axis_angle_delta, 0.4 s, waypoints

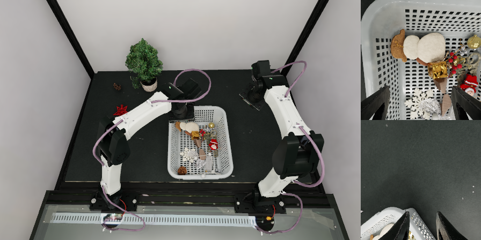R 390 -269 200, 43 4 -90, -57 -76 -31, 26. L 322 12 160, 26 -10 -96, 3 -99 11, 60. Camera -182 -16 941, 54 4 -84, 2 -100 -4

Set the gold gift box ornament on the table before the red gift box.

right position: 0.0 0.0 0.0; rotation: -0.38 0.48 0.79 0.1; gripper: 2.6
left position: -1.9 -4.0 -6.2; rotation: 0.72 0.24 0.65 8.8; gripper: 6.0
